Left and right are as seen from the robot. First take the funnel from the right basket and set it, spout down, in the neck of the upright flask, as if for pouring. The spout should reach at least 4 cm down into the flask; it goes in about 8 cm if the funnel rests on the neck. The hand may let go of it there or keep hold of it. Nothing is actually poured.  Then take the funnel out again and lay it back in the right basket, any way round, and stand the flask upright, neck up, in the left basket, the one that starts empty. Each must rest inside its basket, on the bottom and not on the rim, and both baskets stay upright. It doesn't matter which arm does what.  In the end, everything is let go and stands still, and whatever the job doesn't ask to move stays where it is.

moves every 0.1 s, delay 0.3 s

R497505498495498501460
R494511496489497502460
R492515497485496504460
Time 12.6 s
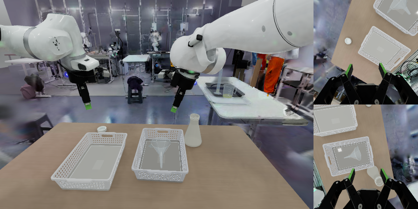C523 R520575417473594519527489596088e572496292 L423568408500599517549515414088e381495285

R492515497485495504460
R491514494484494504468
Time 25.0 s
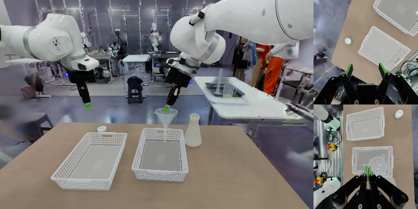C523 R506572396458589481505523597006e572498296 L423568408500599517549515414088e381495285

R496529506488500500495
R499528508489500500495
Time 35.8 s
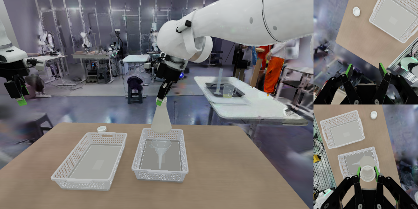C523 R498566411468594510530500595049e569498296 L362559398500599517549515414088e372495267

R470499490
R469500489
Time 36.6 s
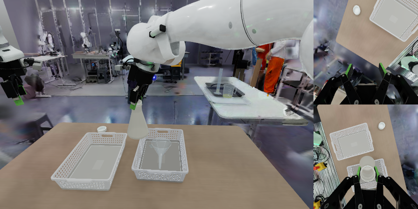C523 R473566402468594510530500595049e563500298 L362559398500599517549515414088e372495267

R469499490
R469499490
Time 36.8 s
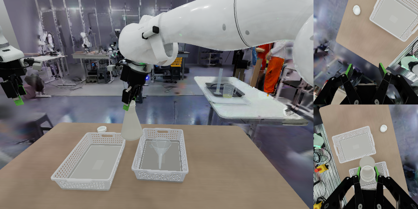C523 R464566399468594510530500595049e561501300 L362559398500599517549515414088e372495267

R469499489
R469499489
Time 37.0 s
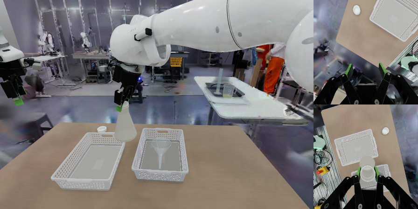C523 R459566397468594510530500595049e559502301 L362559398500599517549515414088e372495267

R469499490
R469499490
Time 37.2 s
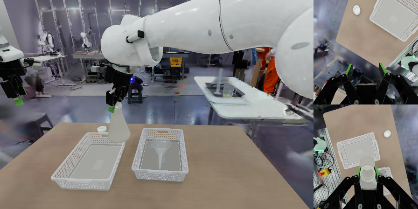C523 R450566394468594510530500595049e556504303 L362559398500599517549515414088e372495267

R469499490
R472506490
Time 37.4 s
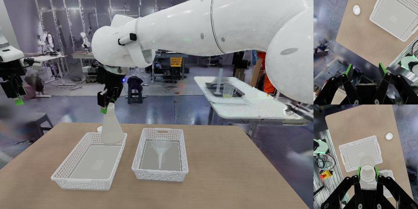C523 R444566392468594510530500595049e553506305 L362559398500599517549515414088e372495267

R475512491
R487524497
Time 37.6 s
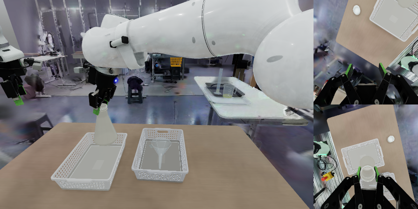C523 R437567390468594510530500595049e550508306 L362559398500599517549515414088e372495267

R496528500
R502519502
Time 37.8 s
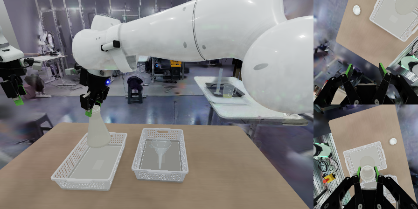C523 R433569388468594510530500595049e548509307 L362559398500599517549515414088e372495267

R501514500
R500513500
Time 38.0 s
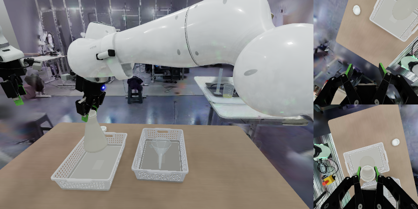C523 R432576388468594510530500595049e547510308 L362559398500599517549515414088e372495267

R501518500
R500514501
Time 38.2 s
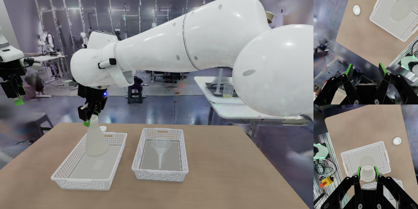C523 R432578388468594510530500595049e547511308 L362559398500599517549515414088e372495267

R501506501
R500504501
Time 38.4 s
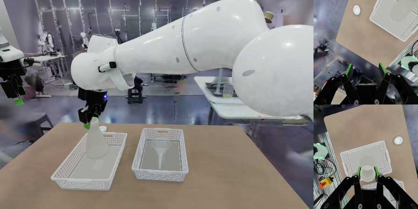C523 R432583388468594510530500595049e547511309 L362559398500599517549515414088e372495267

R500506501
R500508500
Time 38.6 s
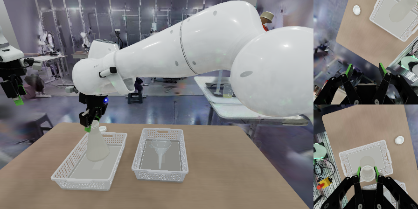C523 R432584388468594510530500595049e547511309 L362559398500599517549515414088e372495267

R500507500
R501506501
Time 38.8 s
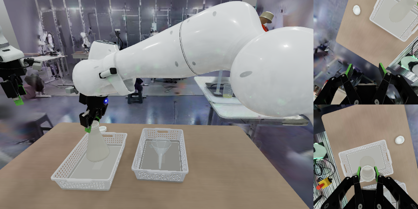C523 R432586388468594510530500595049e547511309 L362559398500599517549515414088e372495267

R501506501
R500504501
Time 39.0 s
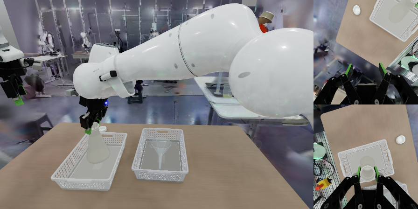C523 R432588388468594510530500595049e547511309 L362559398500599517549515414088e372495267

hold
hold
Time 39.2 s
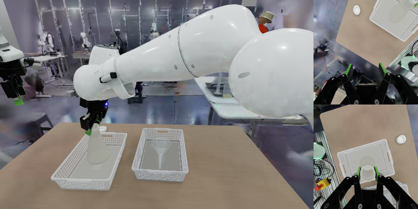C523 R432589388468594510530500595049e547511309 L362559398500599517549515414088e372495267

hold
hold
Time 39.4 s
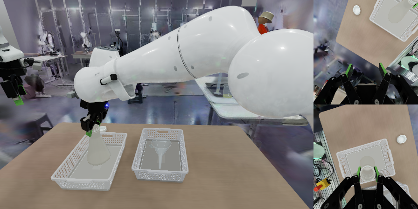C523 R432589388468594510530500595049e547512309 L362559398500599517549515414088e372495267

R500506500
R500513500
R500517500
R500516501
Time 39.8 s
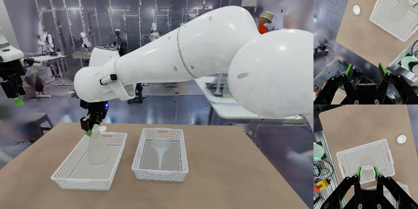C523 R432589388468594510530500595049e547512310 L362559398500599517549515414088e372495267

R500507500
R500502500
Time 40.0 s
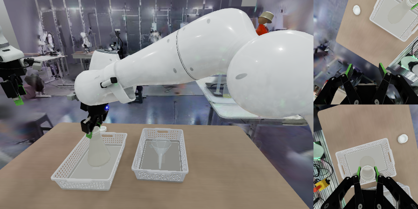C523 R432593388468594510530500595049e546512310 L362559398500599517549515414088e372495267

R500499500500500500539
R501499501500500500539
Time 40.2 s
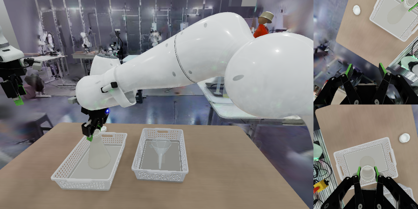C523 R432595388468594510530500595049e546513311 L362559398500599517549515414088e372495267

R501499501500500500539
R501499500500500500530
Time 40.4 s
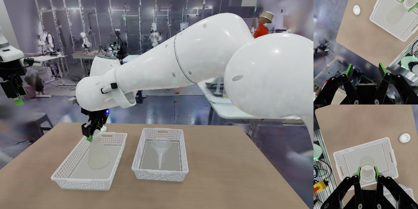C523 R432595388468594510530500595049e546513311 L362559398500599517549515414088e372495267

R505490498500500500521
R508480497500500500512
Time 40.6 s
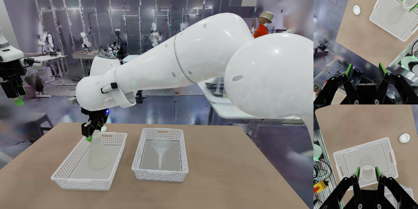C523 R432595388468594510530500595071e546513311 L362559398500599517549515414088e372495267

R511469496
R511466496
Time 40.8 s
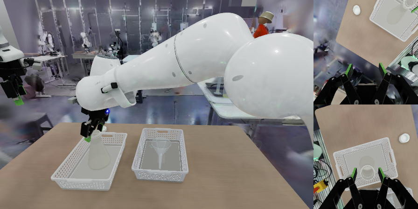C523 R432594388468594511530499595085e547512310 L362559398500599517549515414088e372495267

R509466497
R507465498
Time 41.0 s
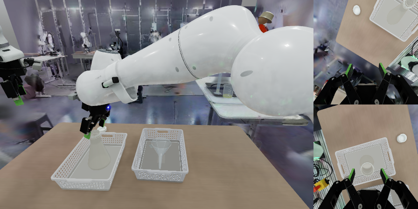C523 R435587387468594511530499595088e548510308 L362559398500599517549515414088e372495267

R504472498
R504478498
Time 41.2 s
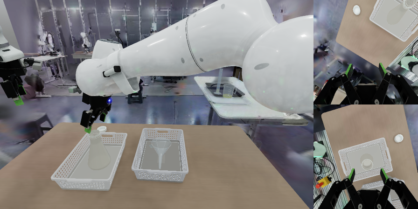C523 R437580387468594511530499595088e550508305 L362559398500599517549515414088e372495267

R502490499
R501497500
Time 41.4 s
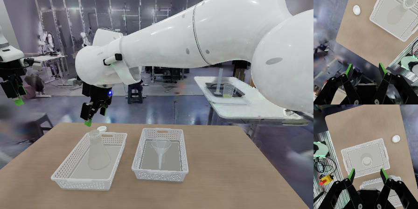C523 R438573386468594511530499595088e551506304 L362559398500599517549515414088e372495267

hold
hold
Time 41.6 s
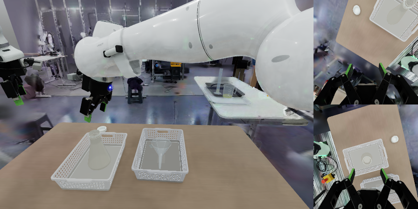C523 R438570386468594511530499595088e552506303 L362559398500599517549515414088e372495267

hold
hold
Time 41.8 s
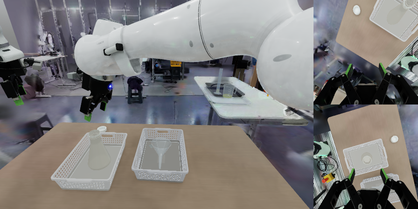C523 R438570386468594511530499595088e552506303 L362559398500599517549515414088e372495267

hold
hold
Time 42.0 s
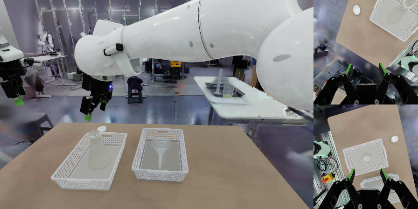C523 R438570386468594510530500595088e552506303 L362559398500599517549515414088e372495267

hold
hold
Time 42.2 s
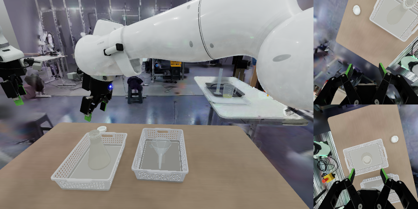C523 R438570386468594510530500595088e552506303 L362559398500599517549515414088e372495267

hold
hold
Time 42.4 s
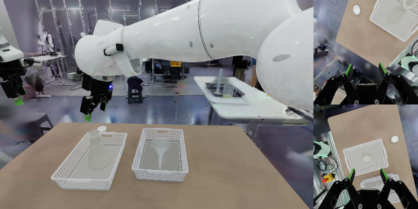C523 R438570386468594510530500595088e552506303 L362559398500599517549515414088e372495267

hold
hold
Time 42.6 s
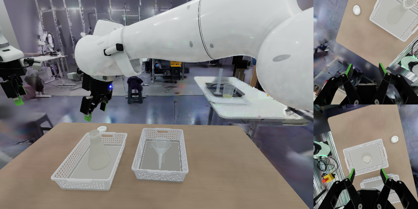C523 R438570386468594510530500595088e552506303 L362559398500599517549515414088e372495267

hold
hold
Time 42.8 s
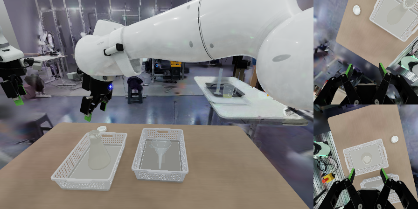C523 R438570386468594510530500595088e552506303 L362559398500599517549515414088e372495267

done
